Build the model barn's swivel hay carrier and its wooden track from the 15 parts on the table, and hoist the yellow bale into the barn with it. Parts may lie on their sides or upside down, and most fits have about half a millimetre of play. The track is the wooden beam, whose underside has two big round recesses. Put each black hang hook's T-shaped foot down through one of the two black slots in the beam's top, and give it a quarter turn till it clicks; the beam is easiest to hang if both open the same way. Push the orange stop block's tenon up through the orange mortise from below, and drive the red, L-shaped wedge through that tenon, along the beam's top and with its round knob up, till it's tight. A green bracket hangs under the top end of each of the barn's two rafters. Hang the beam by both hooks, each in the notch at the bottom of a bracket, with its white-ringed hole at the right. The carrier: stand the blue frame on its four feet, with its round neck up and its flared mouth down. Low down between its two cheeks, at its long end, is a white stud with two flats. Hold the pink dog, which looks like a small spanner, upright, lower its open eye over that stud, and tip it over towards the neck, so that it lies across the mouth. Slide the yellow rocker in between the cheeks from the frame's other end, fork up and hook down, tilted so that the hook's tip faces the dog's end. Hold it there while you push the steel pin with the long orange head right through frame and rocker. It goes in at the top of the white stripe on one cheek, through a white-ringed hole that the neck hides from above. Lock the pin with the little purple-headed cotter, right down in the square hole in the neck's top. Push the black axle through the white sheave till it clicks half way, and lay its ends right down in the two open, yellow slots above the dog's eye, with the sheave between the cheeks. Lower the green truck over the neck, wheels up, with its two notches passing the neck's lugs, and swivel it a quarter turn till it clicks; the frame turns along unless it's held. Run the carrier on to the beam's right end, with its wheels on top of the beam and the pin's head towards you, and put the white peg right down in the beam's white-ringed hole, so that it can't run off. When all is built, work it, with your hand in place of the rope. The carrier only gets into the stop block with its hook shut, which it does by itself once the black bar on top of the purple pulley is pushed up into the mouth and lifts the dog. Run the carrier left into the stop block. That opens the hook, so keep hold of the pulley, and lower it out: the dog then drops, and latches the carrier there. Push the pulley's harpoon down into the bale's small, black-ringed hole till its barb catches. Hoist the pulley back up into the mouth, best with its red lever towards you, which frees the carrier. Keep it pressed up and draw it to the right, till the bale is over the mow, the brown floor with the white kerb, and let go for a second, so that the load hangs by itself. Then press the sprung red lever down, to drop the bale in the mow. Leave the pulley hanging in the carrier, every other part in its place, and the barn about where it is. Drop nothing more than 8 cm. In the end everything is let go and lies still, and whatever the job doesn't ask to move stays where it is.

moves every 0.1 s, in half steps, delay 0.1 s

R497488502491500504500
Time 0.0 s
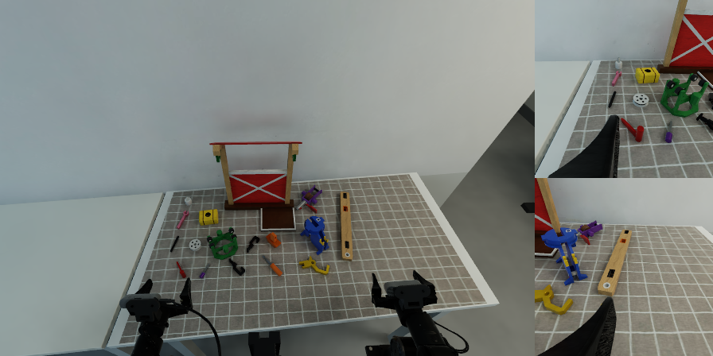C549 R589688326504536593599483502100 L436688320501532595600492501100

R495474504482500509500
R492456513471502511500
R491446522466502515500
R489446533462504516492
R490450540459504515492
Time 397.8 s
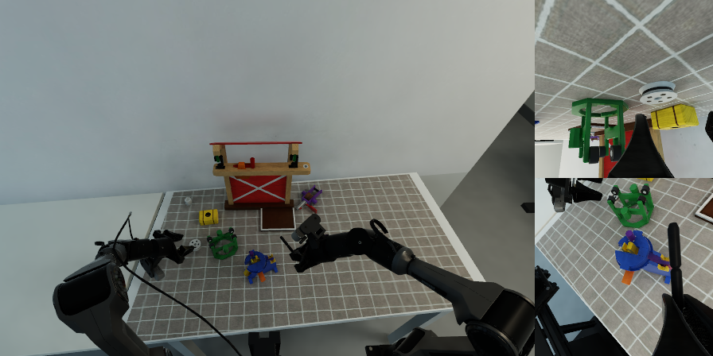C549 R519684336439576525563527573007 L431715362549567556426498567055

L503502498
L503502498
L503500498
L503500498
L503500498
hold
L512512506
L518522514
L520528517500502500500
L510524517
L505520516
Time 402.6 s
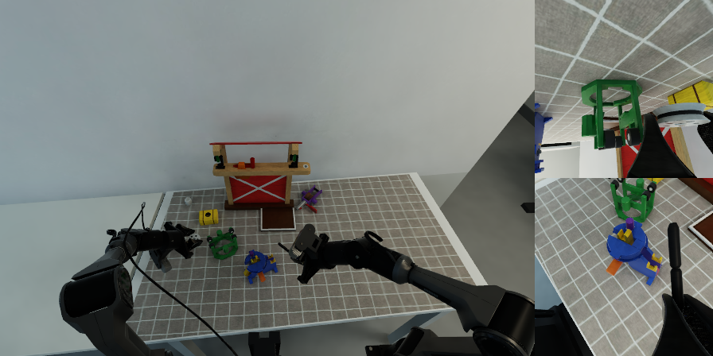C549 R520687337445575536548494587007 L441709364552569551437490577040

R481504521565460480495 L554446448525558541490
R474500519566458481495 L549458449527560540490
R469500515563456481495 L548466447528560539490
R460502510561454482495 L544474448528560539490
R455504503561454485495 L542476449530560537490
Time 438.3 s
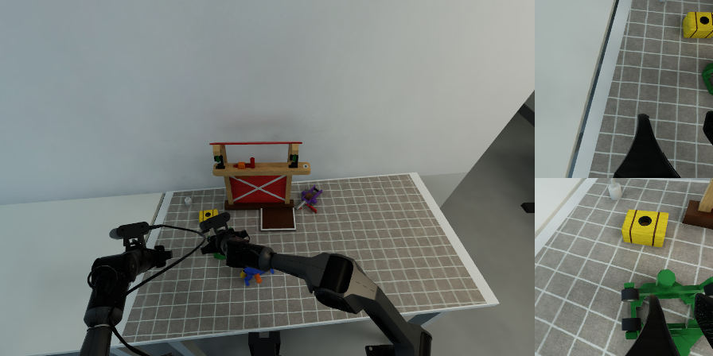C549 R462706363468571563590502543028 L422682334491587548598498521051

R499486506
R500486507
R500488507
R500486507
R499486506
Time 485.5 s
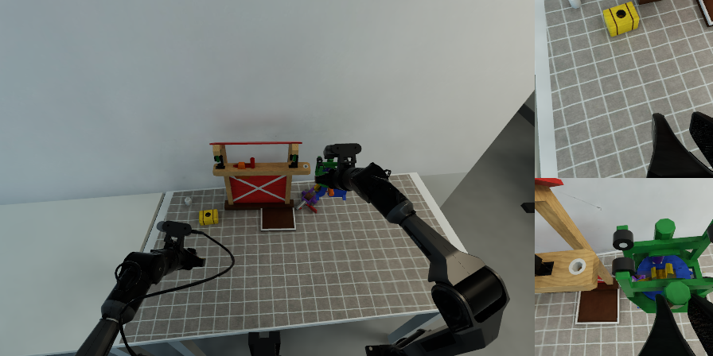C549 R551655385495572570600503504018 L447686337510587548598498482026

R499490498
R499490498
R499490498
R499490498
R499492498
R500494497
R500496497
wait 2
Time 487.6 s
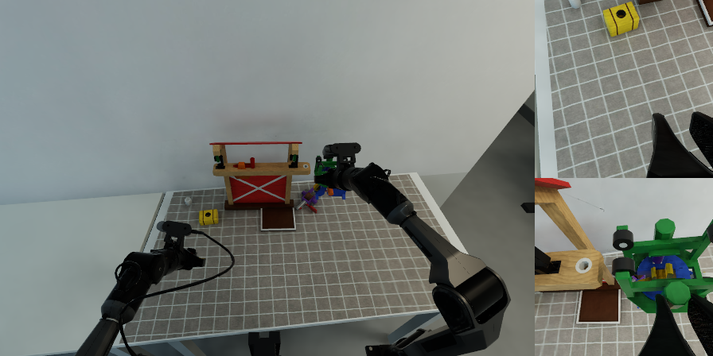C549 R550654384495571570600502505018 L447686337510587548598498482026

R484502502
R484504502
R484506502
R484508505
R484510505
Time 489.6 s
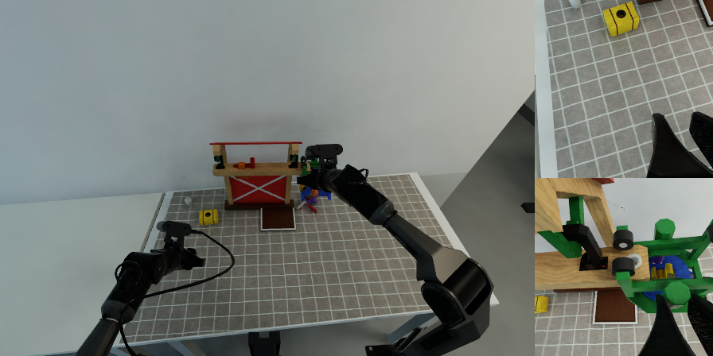C549 R538654383494570571600503505018 L447686337510587548598498482026

R482508503
R480506503
R480504503
R478502504
R477500502
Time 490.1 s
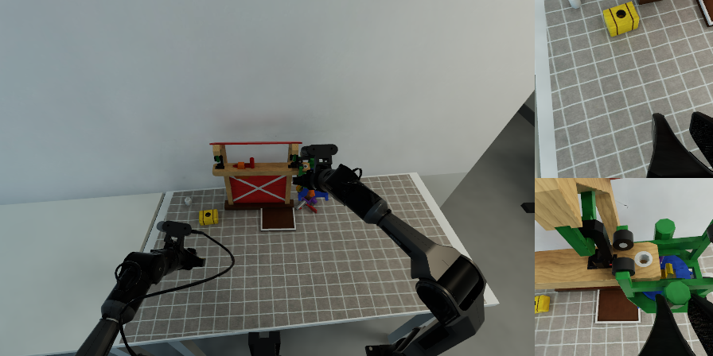C549 R535654383495571570600502504018 L447686337510587548598498482026

R478500504
R478498504
R475496503
R478496504
R478496504
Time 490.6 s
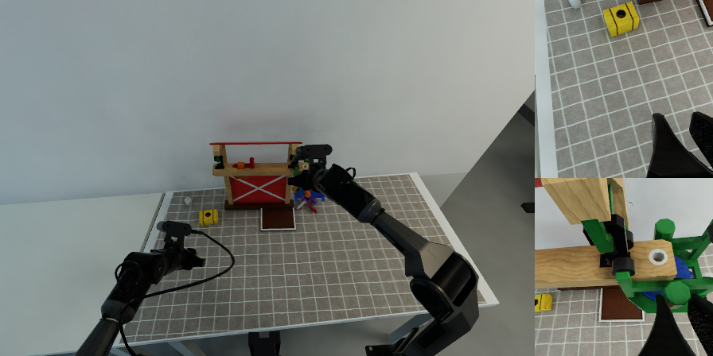C549 R532654383496572570600502504018 L447686337510587548598498482026

R479496505
R479496505
R479496505
R478496504
R481496504
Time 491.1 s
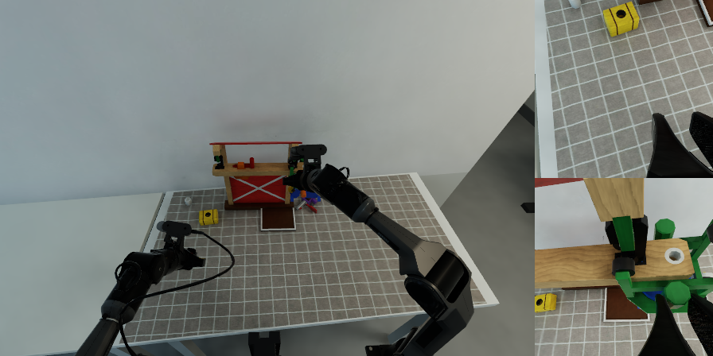C549 R528654383496572570600502504018 L447686337510587548598498482026

R481496504
R481496504
R481496504
R480496503
R478496504
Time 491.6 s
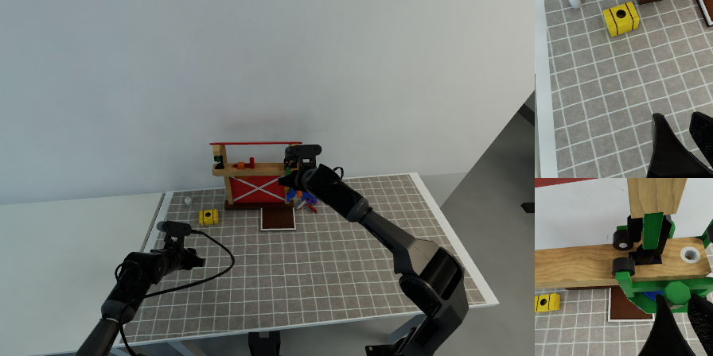C549 R525654383495572570600502504018 L447686337510587548598498482026

R481496504
R481496504
R481496504
R481498504
R480498503
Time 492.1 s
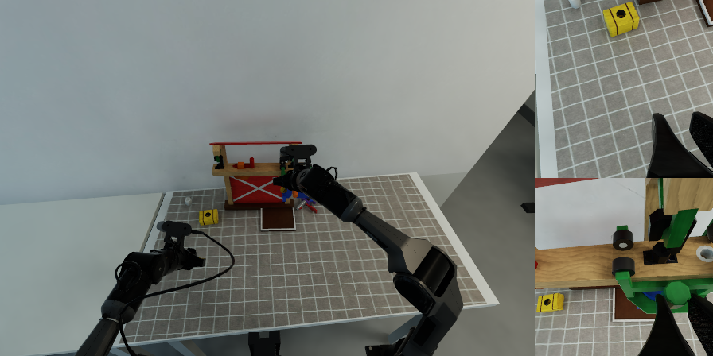C549 R522654383495572570600502504018 L447686337510587548598498482026

R480498503
R482498503
R481498504
R481498504
R482498503
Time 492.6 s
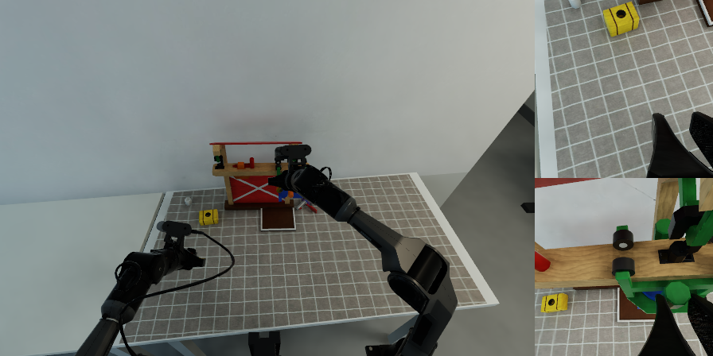C549 R519654383495571570600502505018 L447686337510587548598498482026

R482500503
R482500503
R482500503
R481500501
R481500501
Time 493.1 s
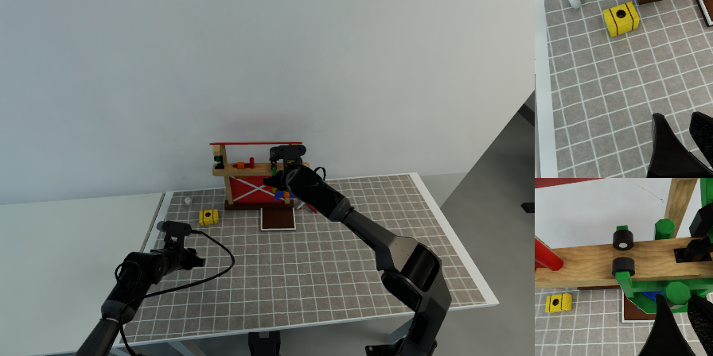C549 R515654383495571570600502505018 L447686337510587548598498482026

R482500503
R482500503
R481500501
R484502502
R487506502
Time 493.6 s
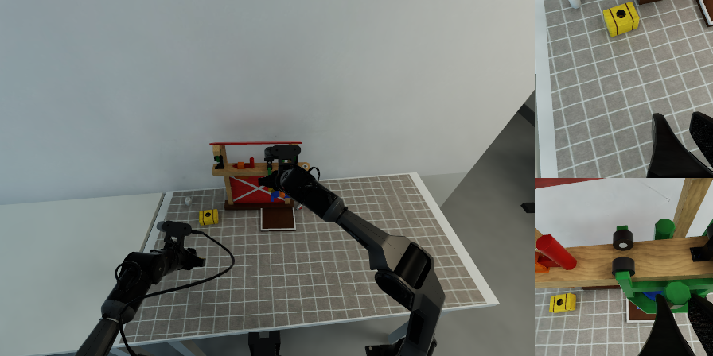C549 R512654382495571570600502505018 L447686337510587548598498482026

R490512503
R490516503
R490516503
R492514503
R495514504
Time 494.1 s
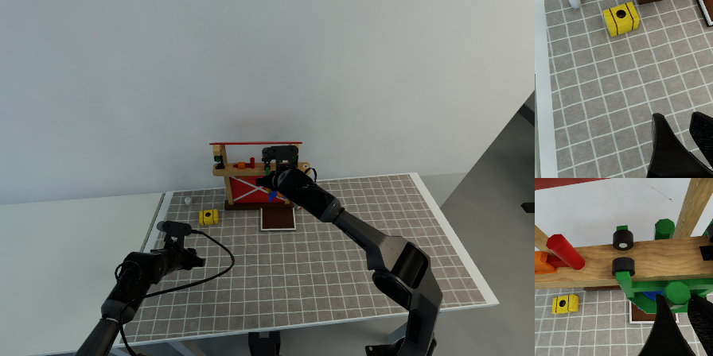C549 R511655382495570571600503504018 L447686337510587548598498482026

R497514502
R497514502
R497514502
R497514502
R497514502
R497514502
R500512503
R501510502
R501510502
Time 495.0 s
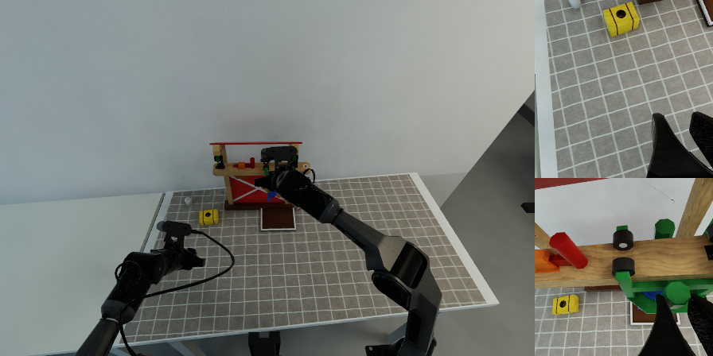C549 R510655383495570571600503505018 L447686337510587548598498482026

R501510502
R501510502
R501510502
R500510500
R501510502
R501510502
R500510500
R500510500
R501508502
R501510502
R500510500
R500510500
R501510502
R501512502497500500516 L488496531500498503500
R500514500496500498516 L477494564499494506500
R504492485497500500513 L469494603496492505500
R511476467 L463498625496492505500
R513468453496502498500 L457510636495490504507
R515470449495502496500 L454512640497490502507
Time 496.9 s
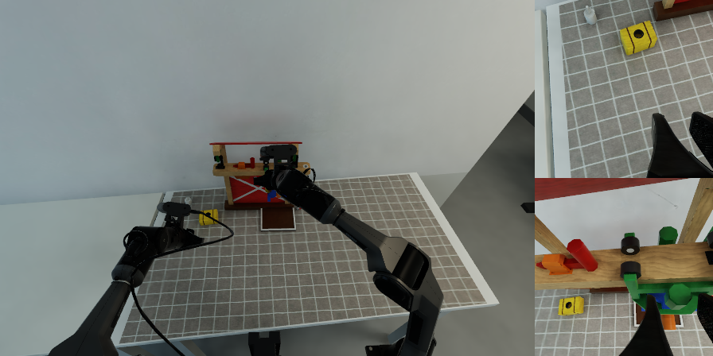C549 R509651381492568573600505506032 L442685354505589546599501486027

R515490464494504495500 L453524639497490500507
R513508478491504494500 L452532637499490498500
R512518489490504493500 L451544633500490497505
R511520492491504494500 L449552630500488497500
R510520490491504494500 L452562620501490494500
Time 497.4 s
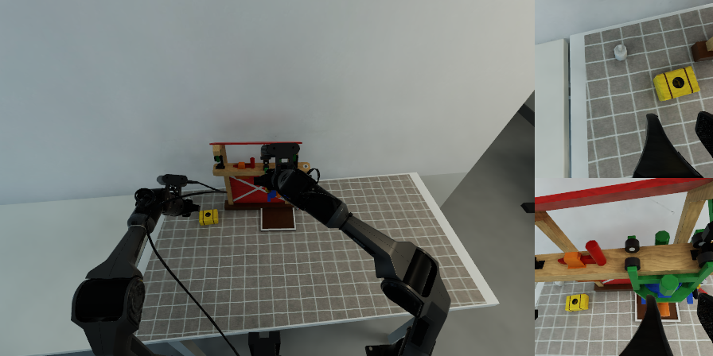C549 R509645377492566574600505507032 L432691382501589545600502493037

R508524491491504494500 L454568613501490494500
R508524491490504493500 L464570596502492496500
R508524491490504493500 L473570582502494496500
R508524491491504494500 L484562562502496496500
R508526491491502494500 L488554548
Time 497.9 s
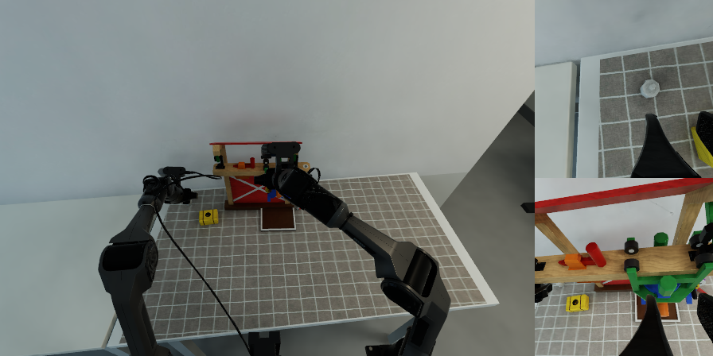C549 R510645377492566574600505506032 L424705403500589545600500499038

R507526492490502493500 L494532529
R507528492490502493500 L498516514
R507526492491502494500 L500504507
R507526492491502494500 L501500504
R507526492491504494500
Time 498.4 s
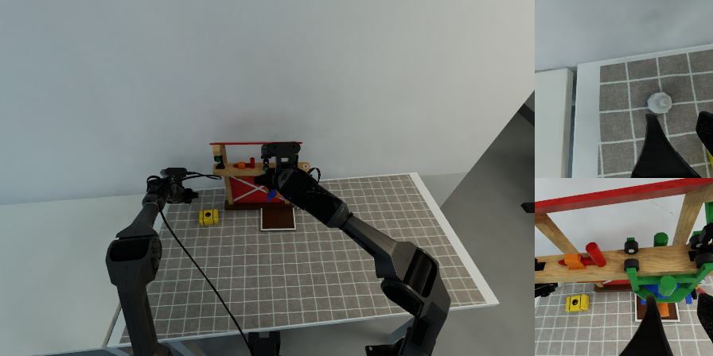C549 R510645377492566574600505506032 L423711407501589546600499500038

R507526492491504494500
R507526492491502494500
R507526492490502493500
R507526492490502493500
R507526492489502496500
R507528492489504496500
R508528491489504496500
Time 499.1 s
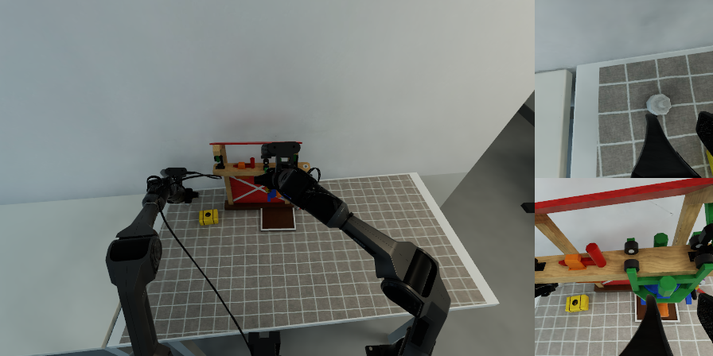C549 R510645377492566574600505506032 L423711407501589546600499500038

R508528491488504494500
R507528492490502493500
R507528492490502493500
R507528492489504496500
R507528492489504496500
R507528492489502496500
R507528492490502493500
R507528492490502493500
R507528492489504496500
R507528492489504496500
R507528492489502496500
R507528492490502493500
R507528492490502493500
R507528492489504496500 L471490477493500500500
R507528492489504496500 L442482456485500503500
R507528492489502496500 L413474423475502503500
R507528492490502493500 L401462399468502504500
R507528492490502493500 L406470396468506501500
R507528492489504496500 L417482397469506498500
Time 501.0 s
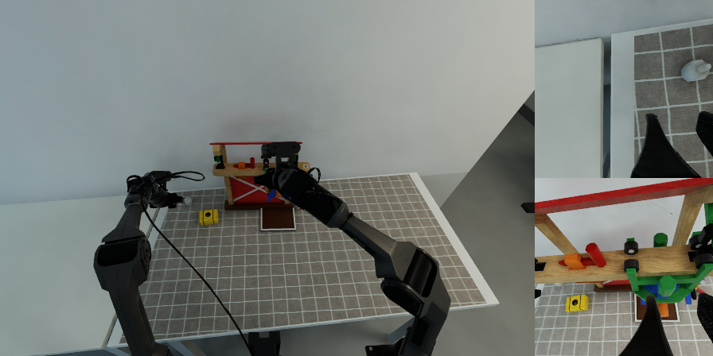C549 R510645377492566574600505506032 L408709396500594534600500500038

R507528492489504496500 L447516428476506498500
R507528492489502496500 L470542455482506496500
R507528492490502493500 L491534477490504497500
R507528492490502493500 L505530484492504496500
R507528492489502496500 L508518487493502498500
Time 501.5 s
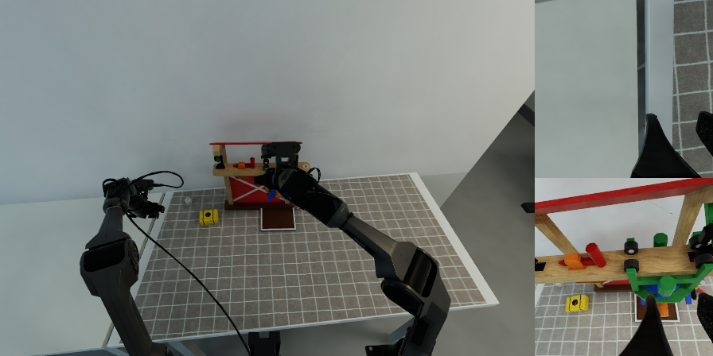C549 R510645377492566574600505506032 L397711386501597523600499498038

R507528492489504496500 L507510492
R507528492489504496500 L507510492
R507528492491502494500 L507510492
R507528492490502493500 L506508491
R507528492490502493500 L504508492
R507528492491502494500 L504508492
R507528492489504496500 L507508492
R507528492489504496500 L507508492
R507526492491502494500 L507508492
R507526492491502494500 L504506492
R507528492490502493500 L504508492
R507528492490502493500 L504506492
R507526492489502496500 L504506492
R507526492489504496500 L504506492
R507528492489504496500 L504506492
R507526492489502496500 L504508492
R507526492491502494500 L504506492
R507528492490502493500 L505506494
R507528492489504496500 L505506494
R507528492489504496500 L504506492
R507526492489502496500 L505506494
R507526492491502494500 L505506494
R507528492490502493500 L504504495
R507528492489504496500 L504504495
R507528492489504496500 L504522499
R507526492489502496500 L506536505
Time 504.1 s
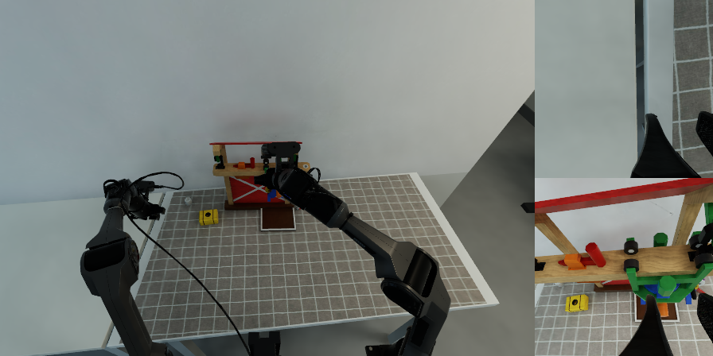C549 R510645377492566574600505506032 L397712385502598522600499497038

R507526492491502494500 L506542508
R507528492491502494500 L506536508
R507528492489504496500 L506528508
R507528492489502496500 L503522508
R507526492491502494500 L503522508
